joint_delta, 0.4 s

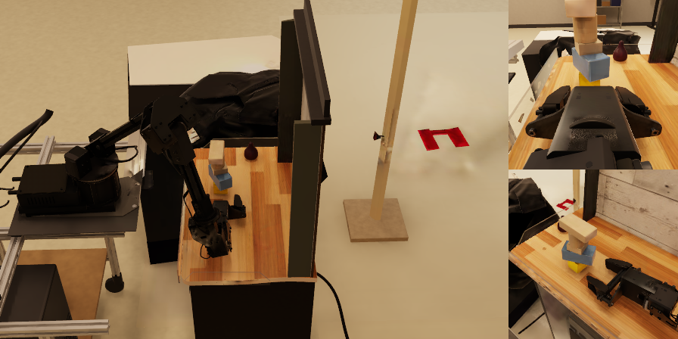R joints -37 48 24 -125 -88 16, 250 -20 23, 7 98 -19, 100 -7 -1, 50. Camera 248 -1024 966, 5 76 -65, 100 -7 0

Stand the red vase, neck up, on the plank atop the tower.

R532410428480573648501
